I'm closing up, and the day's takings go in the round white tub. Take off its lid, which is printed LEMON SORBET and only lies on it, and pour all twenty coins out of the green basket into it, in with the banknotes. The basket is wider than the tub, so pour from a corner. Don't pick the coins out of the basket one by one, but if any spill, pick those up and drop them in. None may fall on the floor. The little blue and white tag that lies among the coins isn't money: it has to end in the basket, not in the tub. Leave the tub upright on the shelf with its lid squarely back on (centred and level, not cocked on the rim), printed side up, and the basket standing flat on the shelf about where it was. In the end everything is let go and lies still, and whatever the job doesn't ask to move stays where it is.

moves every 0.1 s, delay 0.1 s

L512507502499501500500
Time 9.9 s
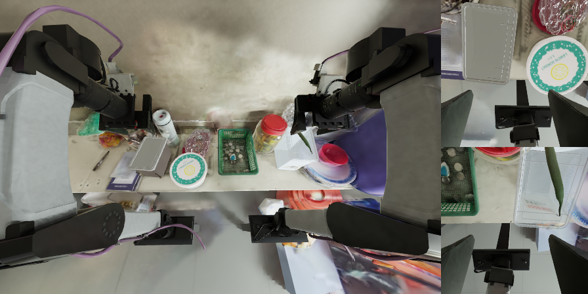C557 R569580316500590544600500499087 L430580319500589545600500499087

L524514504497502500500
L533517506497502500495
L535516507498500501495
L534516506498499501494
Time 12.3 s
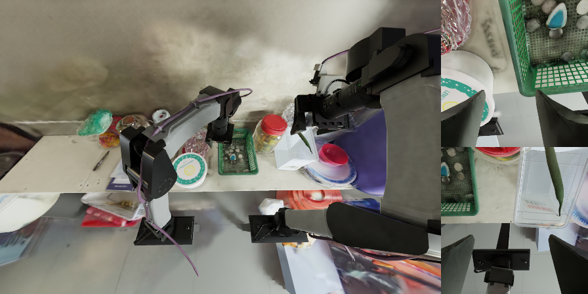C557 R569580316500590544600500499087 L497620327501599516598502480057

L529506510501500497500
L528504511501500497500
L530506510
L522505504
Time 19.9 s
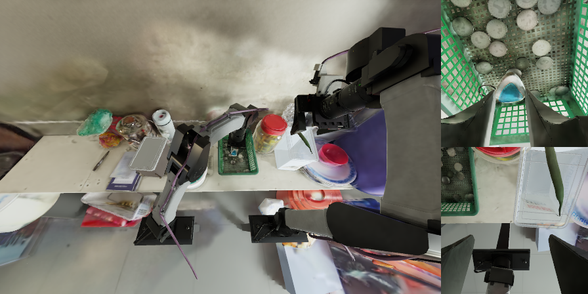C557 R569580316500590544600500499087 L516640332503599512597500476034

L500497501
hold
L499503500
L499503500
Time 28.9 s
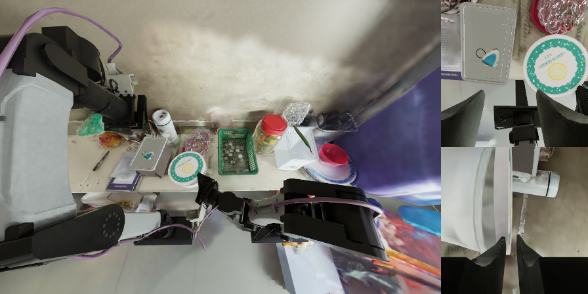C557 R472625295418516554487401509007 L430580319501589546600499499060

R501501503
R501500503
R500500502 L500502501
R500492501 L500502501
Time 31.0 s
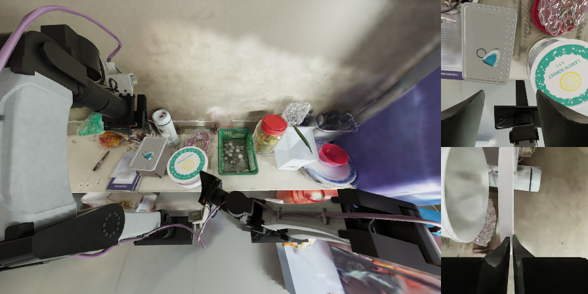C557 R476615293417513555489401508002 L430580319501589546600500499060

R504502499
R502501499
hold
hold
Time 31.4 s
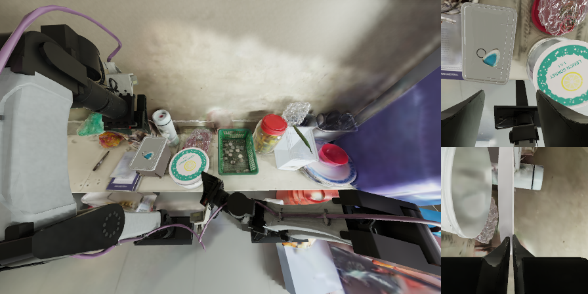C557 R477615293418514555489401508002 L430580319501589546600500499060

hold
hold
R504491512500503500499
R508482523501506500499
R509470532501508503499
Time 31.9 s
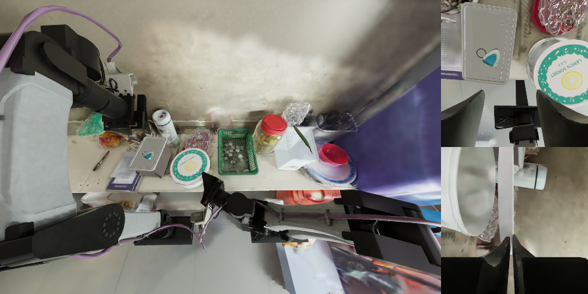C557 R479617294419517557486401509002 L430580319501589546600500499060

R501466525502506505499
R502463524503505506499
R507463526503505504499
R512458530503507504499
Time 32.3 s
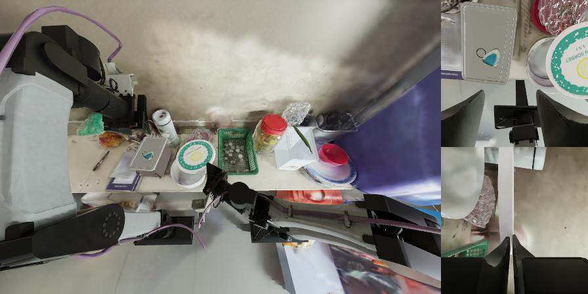C557 R483612302425517564486401510002 L430580319501589546600499499060

R506461522503504505499
R508460519504503505499
R513462520503504503499
R519456523504506503499
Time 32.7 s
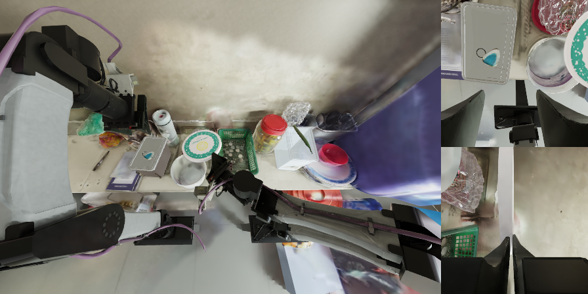C557 R489605310431517570487401511002 L430580319501589546600499499060

R512459518504504505499
R515460515504504504499
R520463514503505502499
R524460514504506503499
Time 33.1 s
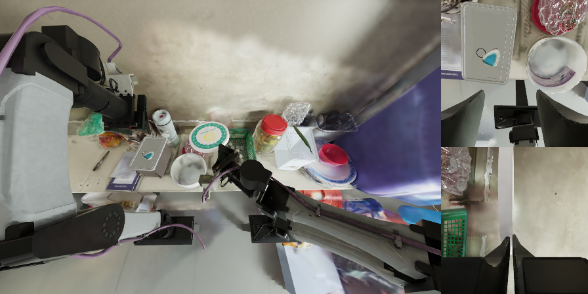C557 R496598315437517576488401512002 L430580319501589546600499499060

R526456514505506505499 L513506498502507500500
R528459513505506504499 L526512496504514499500
R530461512505507503499 L536513490506519499500
R531461511505507502499 L539509487509521498500
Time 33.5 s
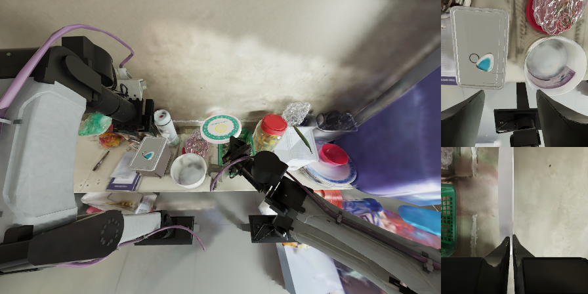C557 R507590319445516582491401512002 L435585320504589546600500491060

R532462511504507502499 L540508486509522497500
R533463510505508502499 L539510487508523497500
R534464508505508502499 L540512488507523497500
R535466507504508502499 L540512488507523497500
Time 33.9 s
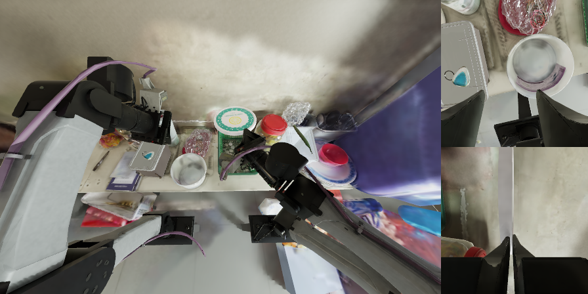C557 R519584322455515588492401513002 L447590317517584551595500469060

R536467507504508501499 L540512488508523497500
R536467506505508501499 L539512488508522497500
R536470505505508501499 L539512487507522497500
R536471504505508501499 L539512487507522497500
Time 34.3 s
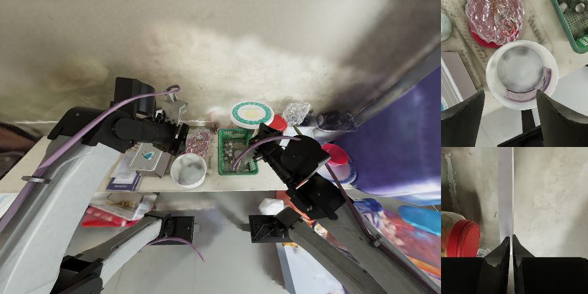C557 R533579324467514593494401513002 L460596314531580552585501447060

R536472503504508500499 L538513488507522497500
R536473503504508500499 L537514488507522497500
R536475502504509500499 L537515487507522497500
R537476501504509500499 L537515487506522497500
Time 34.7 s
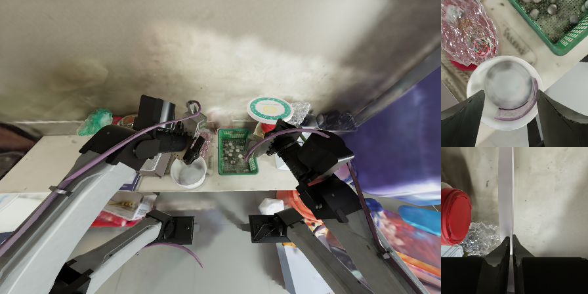C557 R547575325481513597497401513002 L473602312545575549570504429060

R537476498504509499499 L536515487506522497500
R537477495504509499499 L535516488507522497500
R536477492505509499499 L535517487507522498500
R536477490505509499499 L534517486506522498500
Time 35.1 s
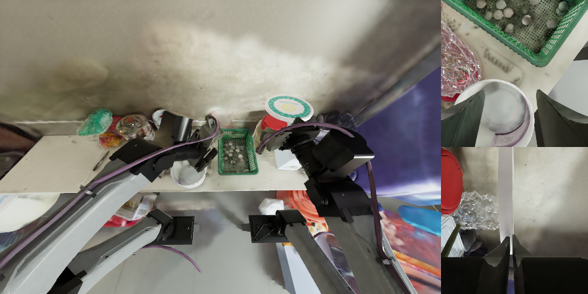C557 R562573325496513599499401513002 L485609309557570543553508416060

R535477488504510498499 L534518487506522498500
R534477486503510498499 L534521488506522498500
R533476484504510498499 L533524488505522499500
R533476482504510498499 L533523487505521499500
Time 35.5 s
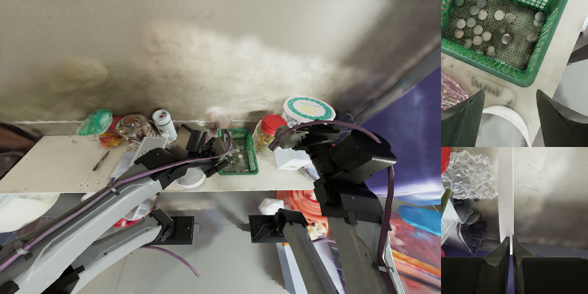C557 R576572320512513598501401513002 L497616306567566534533515407060

R520479488504505498499 L522514490503515499500
R516479488504504497499 L519513490503514499500
R515480487503505497499 L520511492504514498500
R517480485503506497499 L521513491503515499500
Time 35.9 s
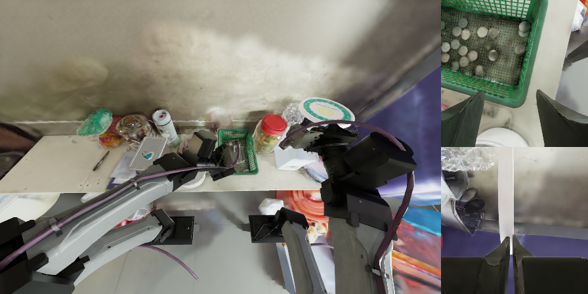C557 R585570316523512597502401512002 L505622304573563527519519404060

R510480490503503497499 L514510492501511500500
R508481491503502497499 L512506493502509499500
R507481492503502497499 L512504494502509498500
R507481491503502497499 L512506494501509499500
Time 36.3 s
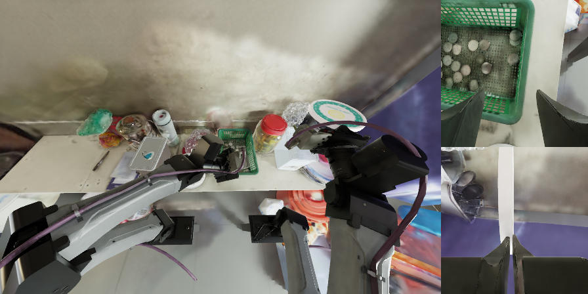C557 R590570312530512595503401512002 L510625303575563521509522403060

R505481492503502497499 L510507494501508499500
R505481492503501497499 L509505494501507499500
R505481492503501497499 L509503494501507499500
R505482493503501497499 L509504495501507499500
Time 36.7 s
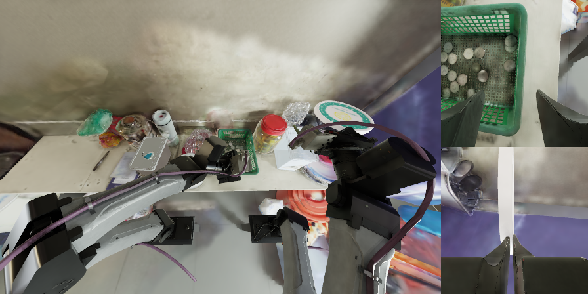C557 R593569310534512593503401512002 L513628302576562518504523403060

R503482494503501497499 L509503495501507498500
R501482495503500497499 L506502495501506499500
R499482496503499497499 L504501495500504499500
R498483497503499497499 L503499496500503499500
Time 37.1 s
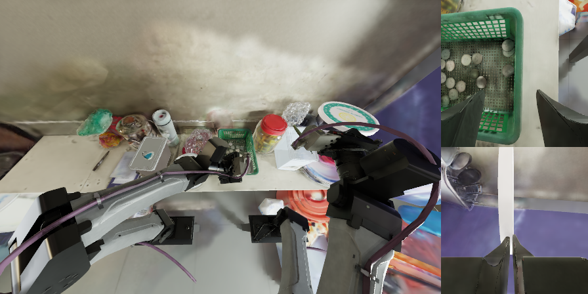C557 R594569309536512593503401511002 L515629302577562516500524403060

R498483498502499497499 L502499497499503499500
R498484498502499497499 L502499497499503499500
R498483499502499497499 L502499497
R499487499502499498499 L501498498
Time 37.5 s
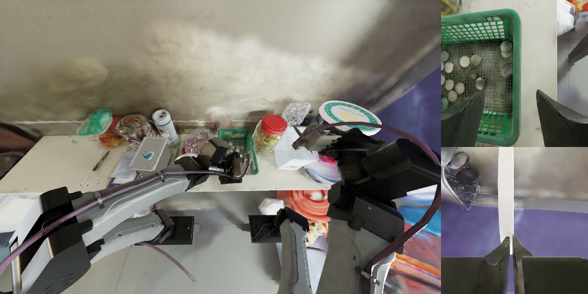C557 R594567308536510593502401510002 L515629301577562514499524403060

R500494500
hold
hold
hold
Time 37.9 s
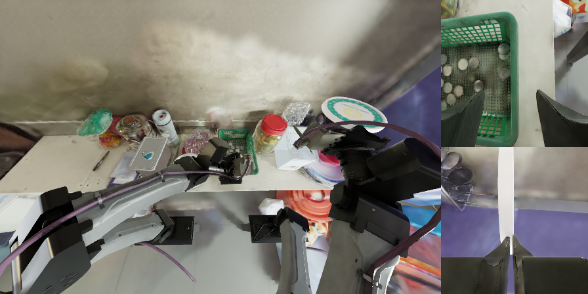C557 R594564308535508593501400509002 L515629301578561513497524403060

hold
hold
hold
hold
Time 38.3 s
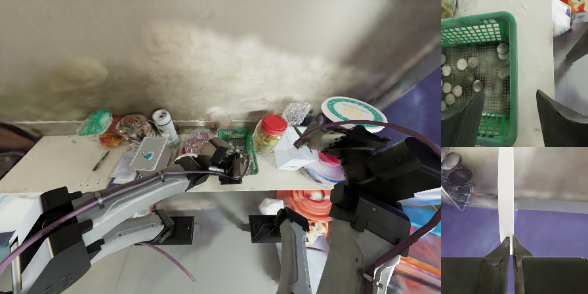C557 R594564308535509593501400509002 L515629300578561512497523403060

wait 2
L507506503
L514515504
L518523507
L517529504
L513531504
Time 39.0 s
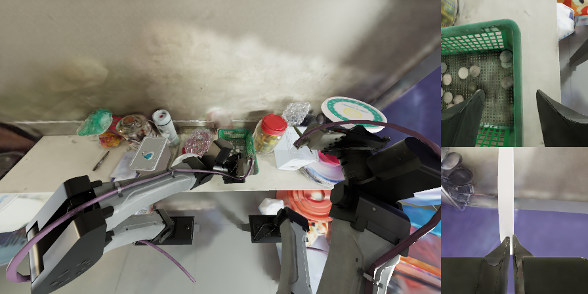C557 R594564308535509593501400509002 L520633303579560512496525403060

L511533504498498502500
L507531502498498502496
L503528500498498503500
L500520498498498502484
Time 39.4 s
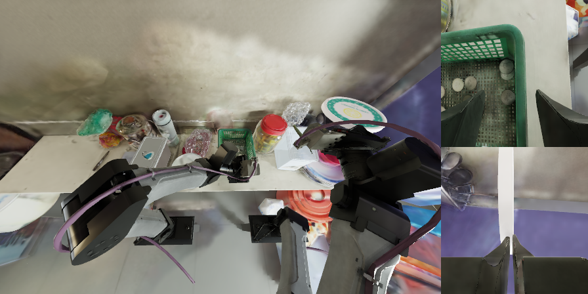C557 R594564308535509593501400509002 L525641305579560512495526404058

L499514498498498502486
L498511497498498502460
L498509497498498501460
L498508498498498501473
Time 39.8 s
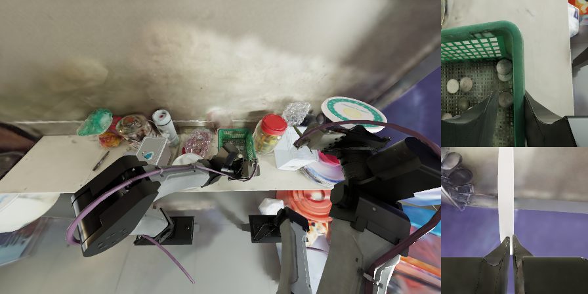C557 R594564308535509593501400509002 L526643305579560512495525403016

L498507498
L498507498
L498507498
L497507498
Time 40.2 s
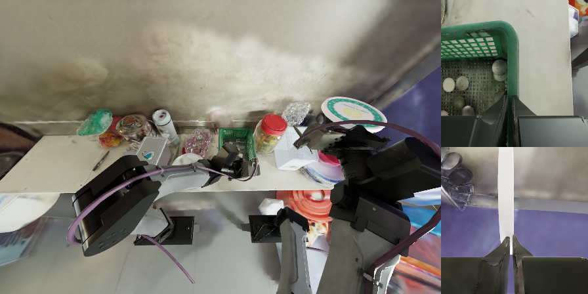C557 R594564308535509593501400509002 L526643305579560512496525403003

L497496497
L497486497
L493468493
L491450491
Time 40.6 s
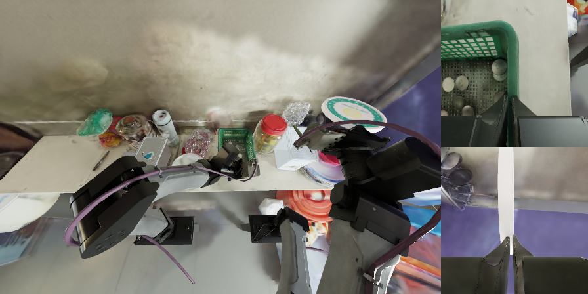C557 R594564308535509593501400509002 L524643304577562512496524403002

L497454496501499496499
L506462503504499494499
L511468509506500493499
L511469509506500493499
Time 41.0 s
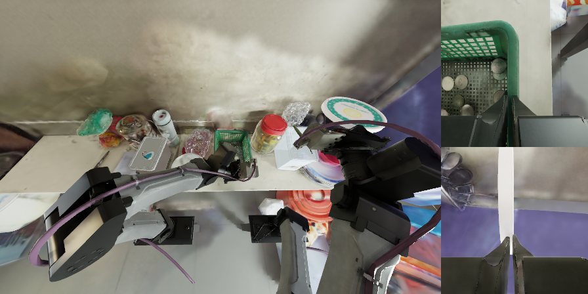C557 R594564308535509593501400509002 L520639300574566509496519402003

L511469509506500493499
L511469509506500493499
L510470509506501494499
L508476508506501495499
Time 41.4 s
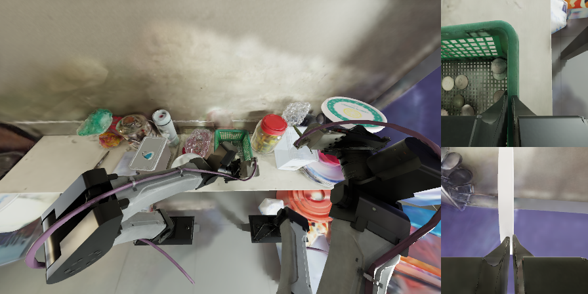C557 R594564308535509593501400509002 L521636300576565511497520402003

L504487505504501497499
L501498502
hold
hold
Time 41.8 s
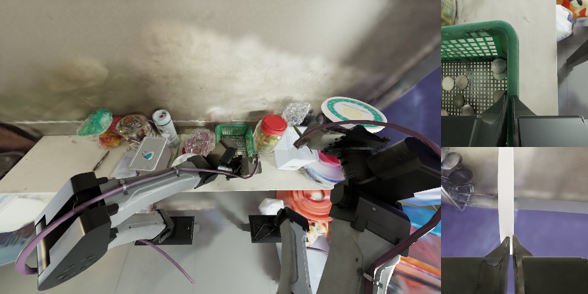C557 R594564308535509593501400509002 L522631302578561513498523403003

hold
hold
hold
hold
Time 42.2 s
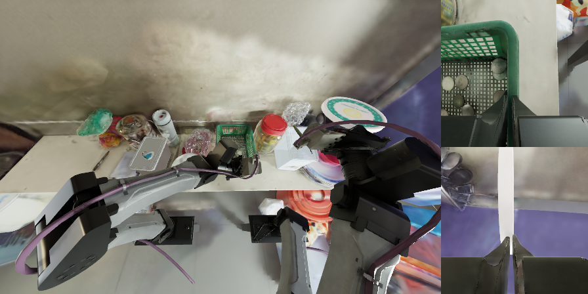C557 R594564308535509593501400509002 L523631302578561513497524403003

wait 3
L499502500
L490490500503498503499
L481477499507497506499
L470469501513494509499
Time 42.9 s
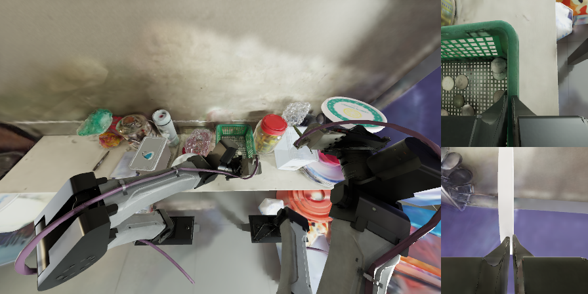C557 R594564308535509593501400509002 L521632301576564512496523403002

L469461507520493508499
L467463509523492509499
L462471508522491511499
L459476508521490513499
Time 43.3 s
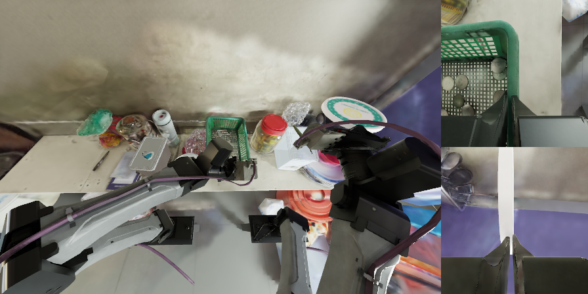C557 R594564308535509593501400509002 L511622300570567525497537407002

L456478508520490514499
L454482507519489515499
L453484507518488516499
L451487506516487517499
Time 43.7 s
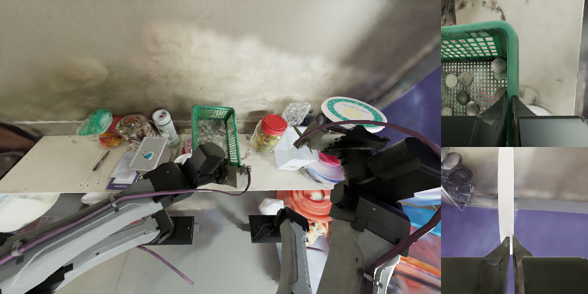C557 R594564308535509593501400509002 L499615300559569541498553415003

L449490506513486517499
L449492506512485517499
L449492506511484517499
L449494505509484517499
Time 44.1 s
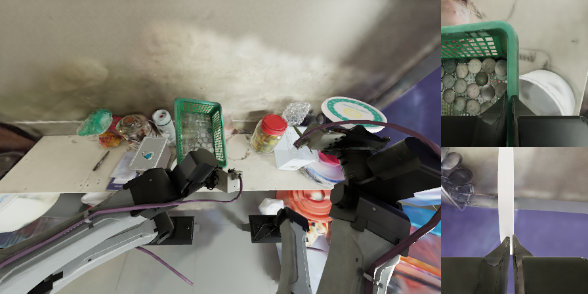C557 R594564308535509593501400509002 L485613300542573554496561421002

L448495504508483517499
L448494504508483517499
L450493504508483516499
L461493504508486512499
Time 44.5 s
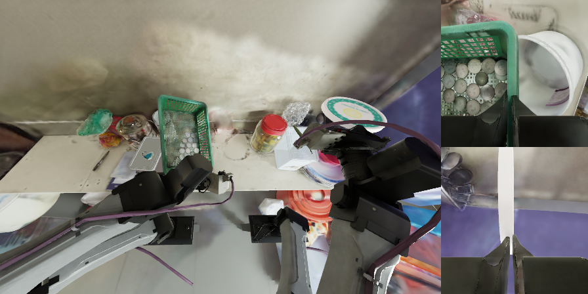C557 R594564308535509593501400509002 L472613299523576560494563423002

L464494505508486511499
L465496504507487512499
L464499502506487512499
L467500502505488511499
